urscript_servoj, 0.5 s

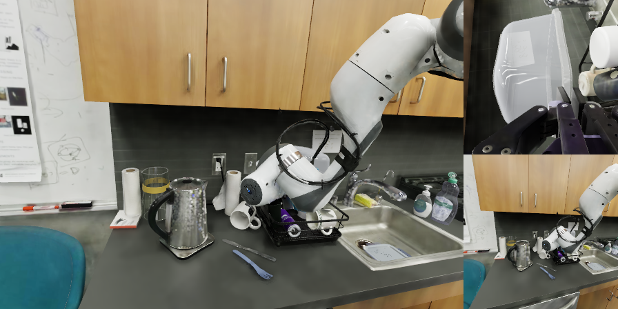R joints -12 14 24 -131 -96 96 61, 569 -123 395, 35 -93 -14, 4 16 -99, 10. Camera 55 516 670, 80 -54 -26, -55 -84 6
servoj([-0.2012, 0.2516, 0.4201, -2.2907, -1.6787, 1.6832, 1.0633])
rq_move(227)

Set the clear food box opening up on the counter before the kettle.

servoj([-0.0589, 0.2874, 0.4897, -2.2982, -1.5555, 1.4154, 0.6384])
rq_move(255)
